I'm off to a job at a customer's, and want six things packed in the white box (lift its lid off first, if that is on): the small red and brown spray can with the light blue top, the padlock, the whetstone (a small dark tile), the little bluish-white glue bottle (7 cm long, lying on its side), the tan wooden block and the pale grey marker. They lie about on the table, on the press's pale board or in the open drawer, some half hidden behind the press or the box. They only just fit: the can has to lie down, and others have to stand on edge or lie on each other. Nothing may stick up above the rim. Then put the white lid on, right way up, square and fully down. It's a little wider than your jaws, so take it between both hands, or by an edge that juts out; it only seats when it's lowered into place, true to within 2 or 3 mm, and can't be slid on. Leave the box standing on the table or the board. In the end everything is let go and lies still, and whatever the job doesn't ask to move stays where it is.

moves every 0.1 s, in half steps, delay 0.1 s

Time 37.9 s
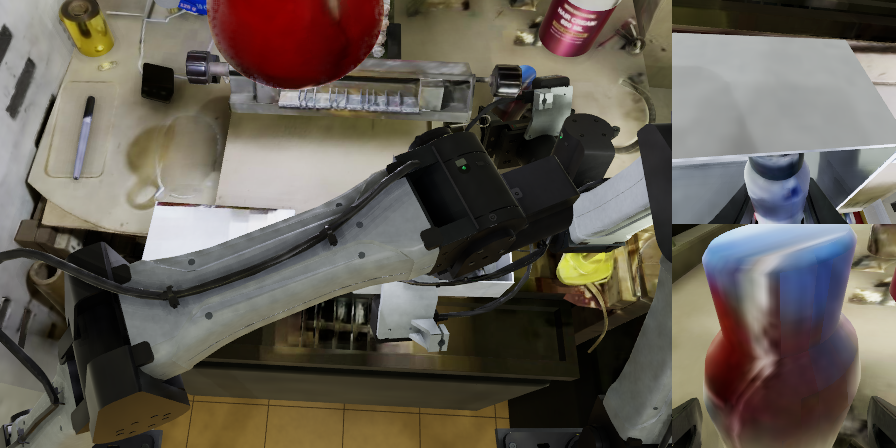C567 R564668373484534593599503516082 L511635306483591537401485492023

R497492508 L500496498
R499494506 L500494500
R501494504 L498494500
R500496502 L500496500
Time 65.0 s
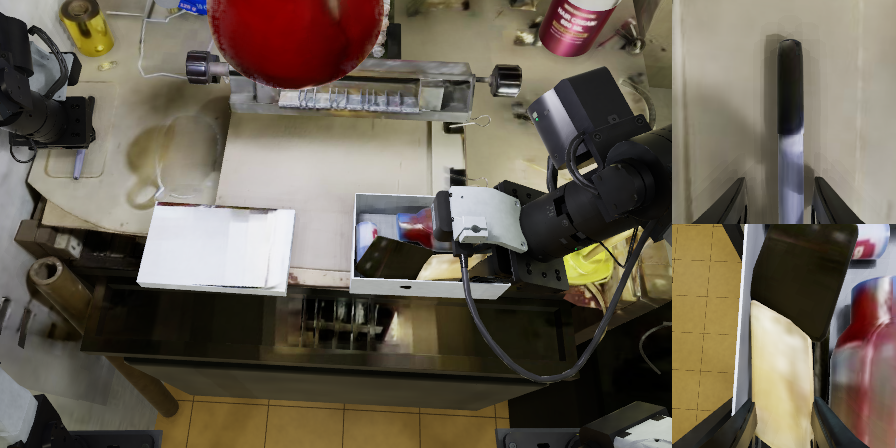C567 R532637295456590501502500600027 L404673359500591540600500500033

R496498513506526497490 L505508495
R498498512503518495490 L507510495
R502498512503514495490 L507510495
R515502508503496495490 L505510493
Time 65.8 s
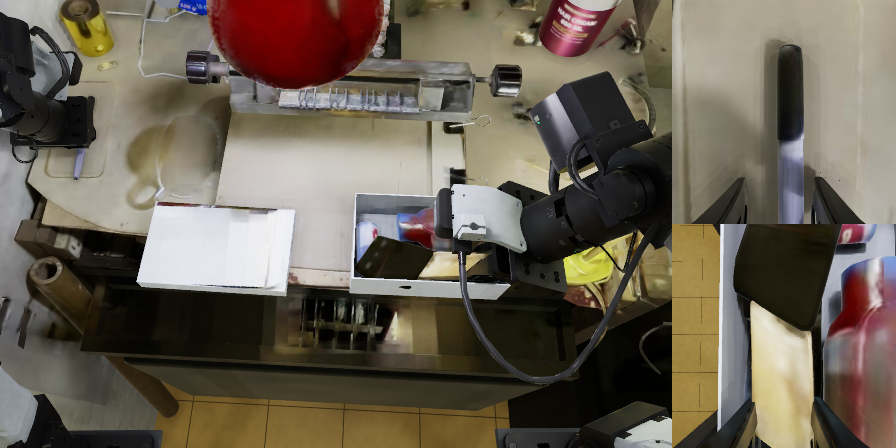C567 R534639296457590501504500600027 L404674359499591541600501500033

R508488501507480503490 L503506492
R506490501506488499490 L503506492
R507492503504494497490 L503506492
R507492505 L503506492
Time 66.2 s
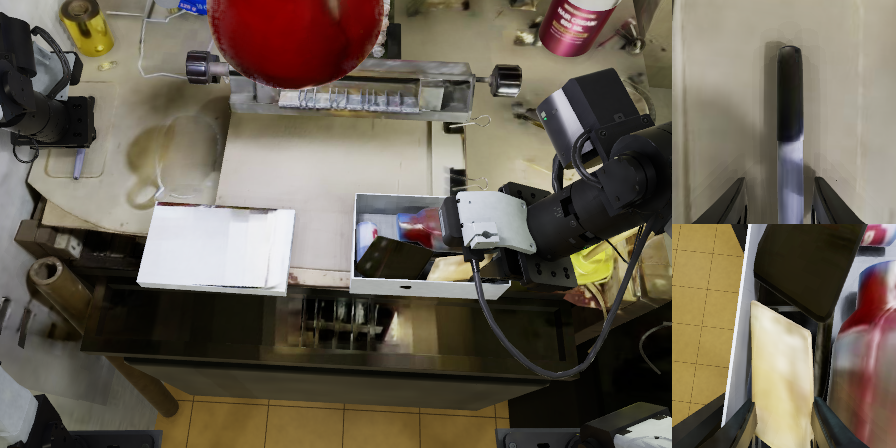C567 R534639295456590498494499600027 L404674359499591542600501500033

R507492505 L503506492
R507494505 L503506492
R505498503 L503506492
R505500503 L503506492
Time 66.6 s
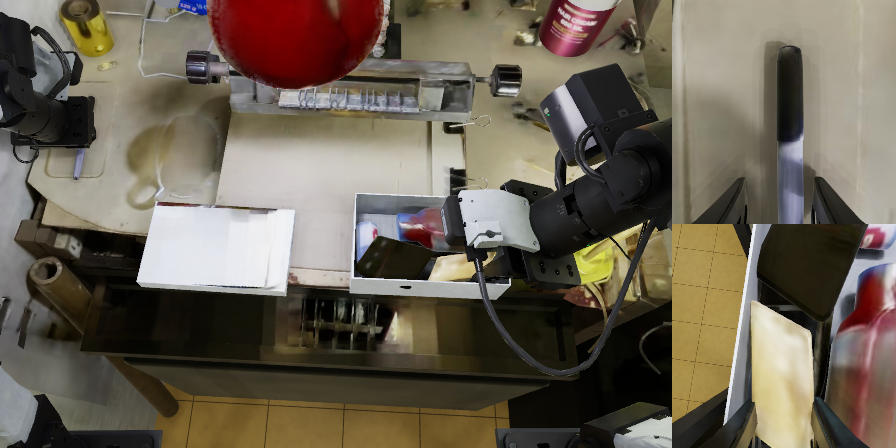C567 R535637295456590498493498600027 L404674359499591542600501500033

R503502504 L503506492
R501500504 L503506492
L503506492
L503506492
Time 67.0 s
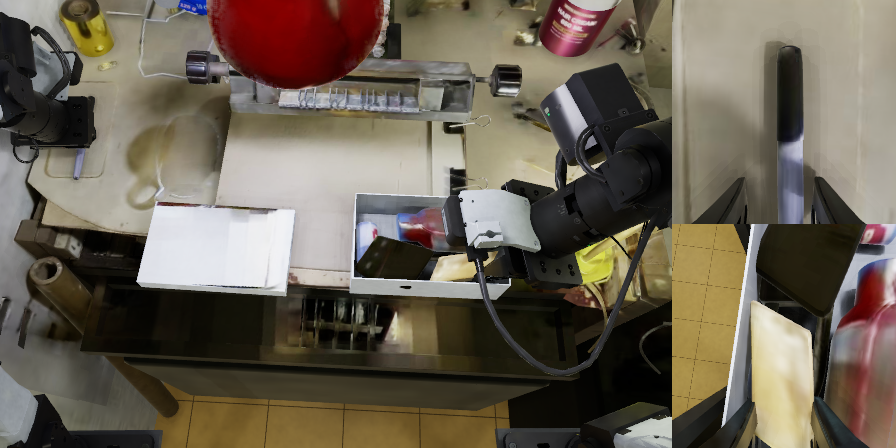C567 R535638295457590498493498600027 L404674359499591542600501500033

L503506492
L503506492
R498500502500500502514 L503506492
R498500502500500502505 L503506492
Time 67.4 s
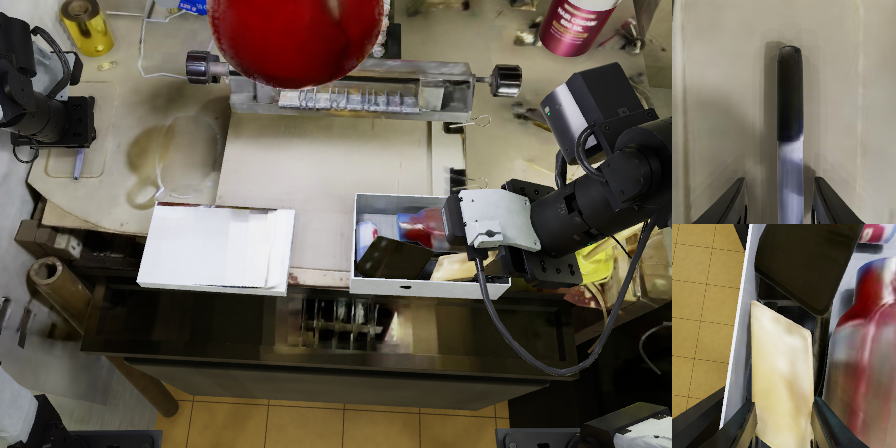C567 R535638296457590499493498600028 L404674359499591542600501500033

L503506492
L503506492
L503506492
L503506492
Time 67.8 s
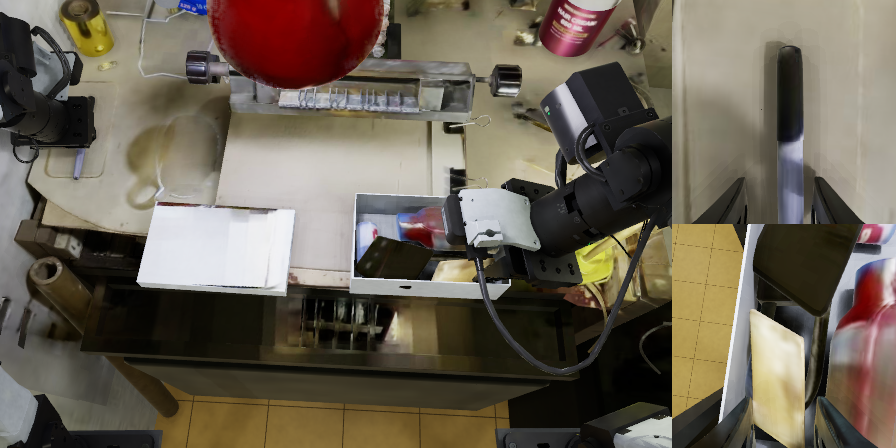C567 R535638296457590499493498600032 L404674359499591542600501500033

L503506492
R504490499 L503506492
R508482501 L503506492
R518462499 L503506492
R526446496 L503506492
R529436494496494499500 L503506492
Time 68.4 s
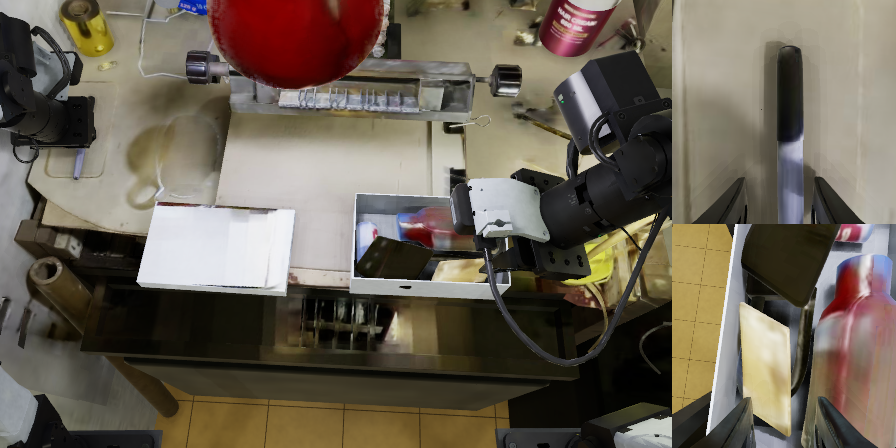C567 R537634298457590502495496600032 L404674359499591542600501500033

R527434490493490497500 L503506492
R495458493492476487500 L503506492
R467484495491464477500 L503506492
R428512504495452462500 L503506492
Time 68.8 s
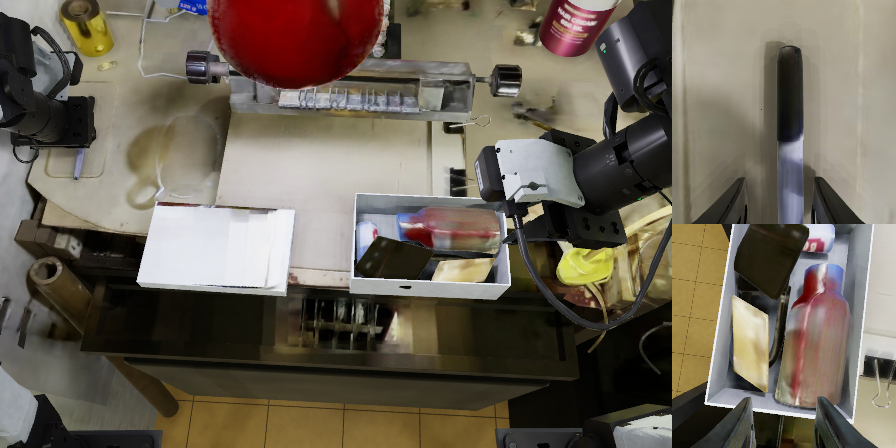C567 R539623302458591502490494599032 L404674359499591542600501500033

R405528514501448453500 L503506492
R419536526511458450500 L503506492
R446540534517472449500 L503506492
R486532528514488460500 L503506492
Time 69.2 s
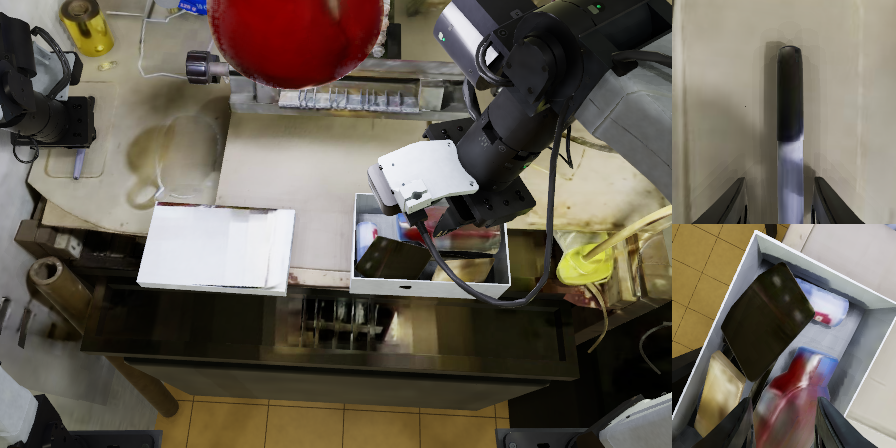C567 R521627304476597493460497592032 L404674359499591542600501500033

R505522521512496470500 L503506492
R513512508507500481500 L503506492
R512506502504500487500 L503506492
R510502501503500490500 L503506492
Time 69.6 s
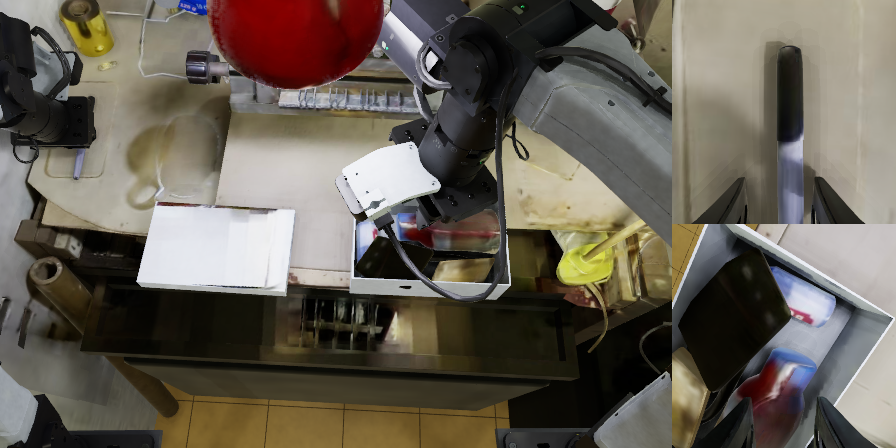C567 R519631308488599498456497590032 L404674359499591542600501500033

R508502499501500492500 L503506492
R506502497501500492500 L503506492
R507504495499500492500 L503506492
R505504495499500494500 L503506492
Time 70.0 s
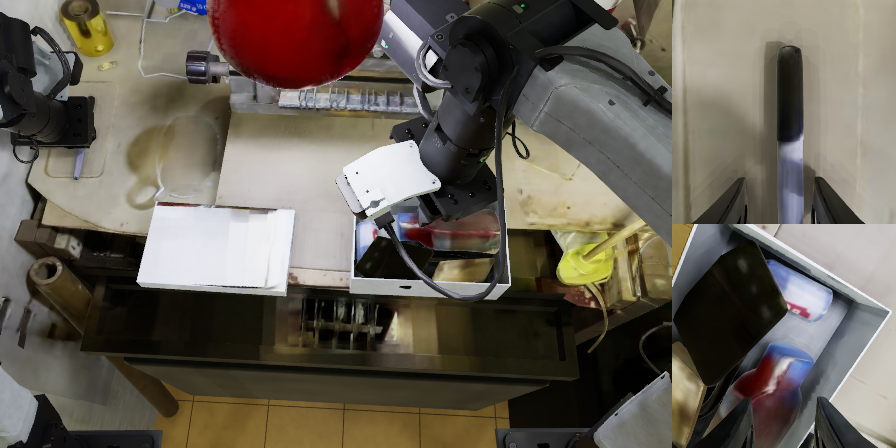C567 R520631308489599499456496590032 L404674359499591542600501500033

R505502495 L503506492
R503500495 L503506492
L503506492
L503506492
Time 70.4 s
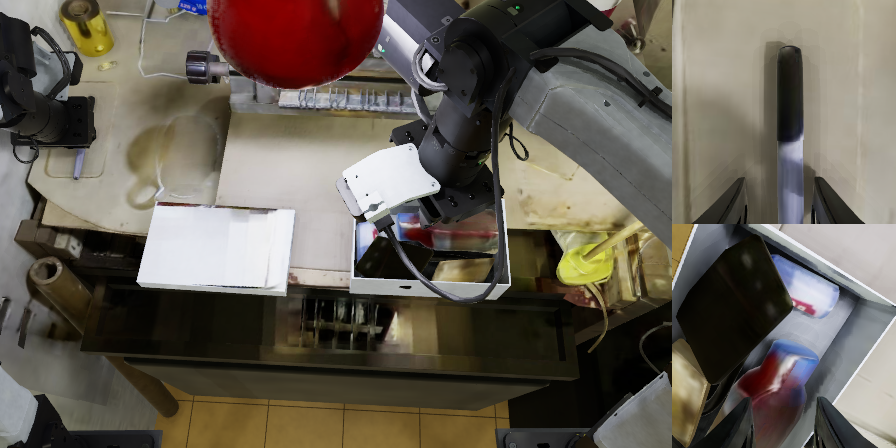C567 R521631308491600499456497590032 L404674359499591542600501500033

L503506492
L503506492
R500500500500500500540 L503506492
R500500500500500500540 L503506492
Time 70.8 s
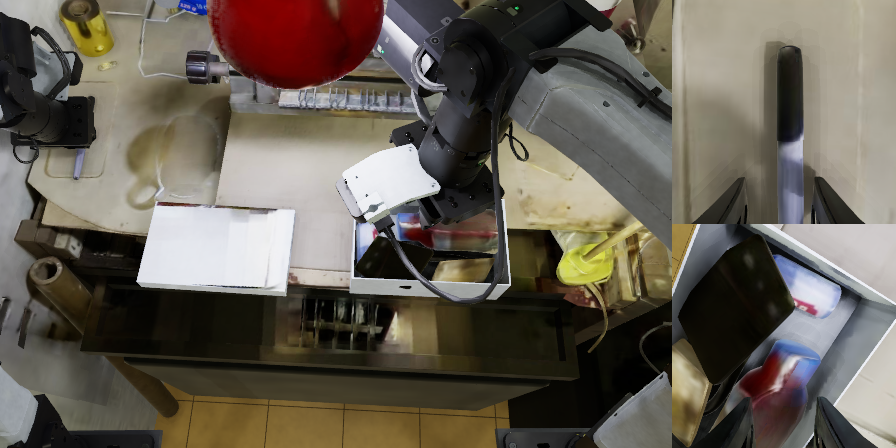C567 R521631308492600499456498590041 L404674359499591542600501500033

R500500500500500500540 L503506492
R500500500500500500524 L501506492
R500500500500500500514 L503506492
L503506492
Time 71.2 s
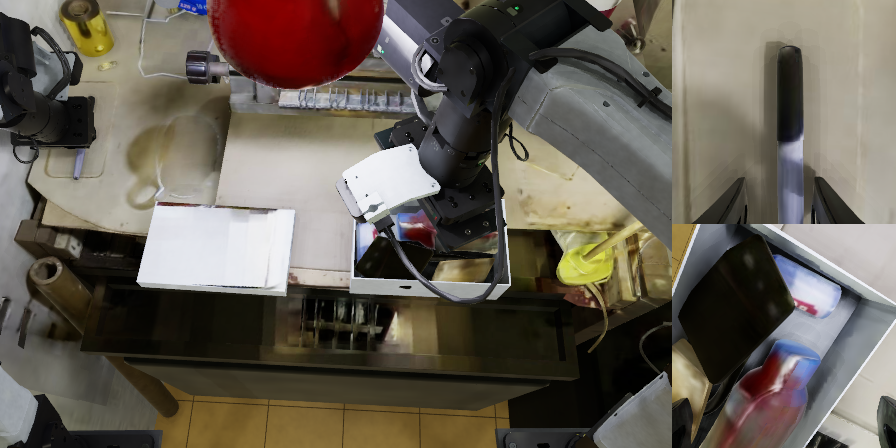C567 R521631308492600499456498590093 L404674359499591542600501500033

L503506492
L503506492
L503506492
L503506492
L503506492
R500504500 L503506492
R500506498 L503506492
R501520496 L503506492
R503534495500498502500 L503506492
R500538500 L503506492
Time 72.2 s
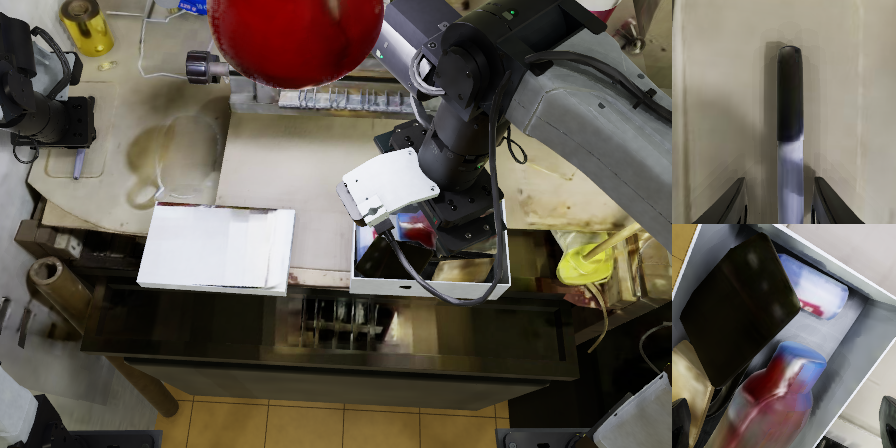C567 R521633307493600497456500590094 L404674359499591542600501500033

R495530507507498505500 L501506492
R493516509507500507500 L503506492
R493508507507500507500 L503506492
R493500507507500507500 L503506492
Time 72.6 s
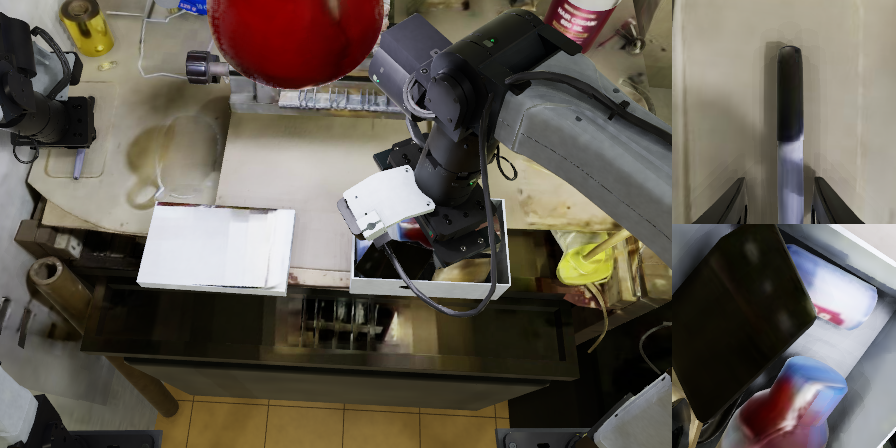C567 R522639306494600495456502590094 L404674359499591542600501500033

R495494505507498507500 L501506492
R495492505505498507500 L501506494
R496492503505498505500 L503506493
R496492503505500505500 L501506494
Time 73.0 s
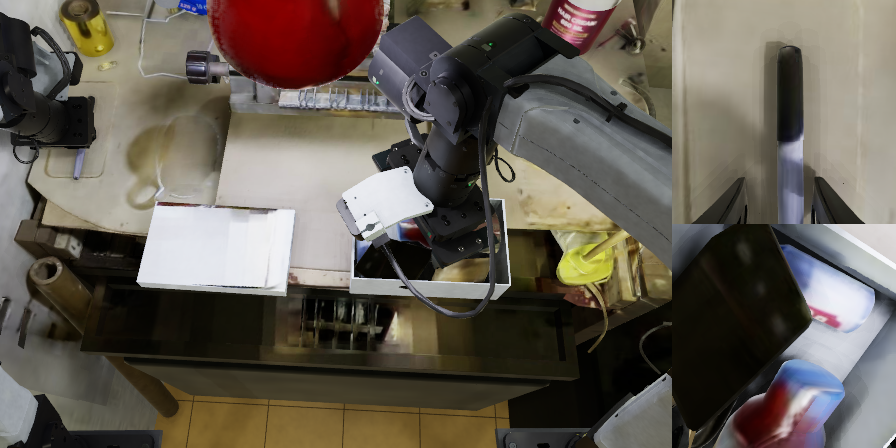C567 R521640307494600497456500590094 L404674359499591542600501500033

R496494503505500505500 L501504494
R498496500 L501504496
L501504496
L501504496
